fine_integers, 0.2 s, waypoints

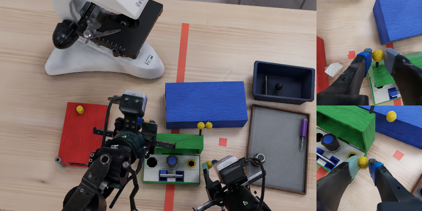R 216 -82 69, 69 46 -55, 55 -84 -1, 15. L 285 61 114, 64 -21 -74, -14 -98 15, 16. Camera 37 13 890, 35 3 -94, 9 -100 0
21622,-8230,6879,-24431,-7213,-13027,1529,28484,6105,11358,27614,-1153,10288,1551

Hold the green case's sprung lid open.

21517,-6580,7241,-24345,-7220,-13010,0,29865,6210,10043,27528,-1179,10539,0
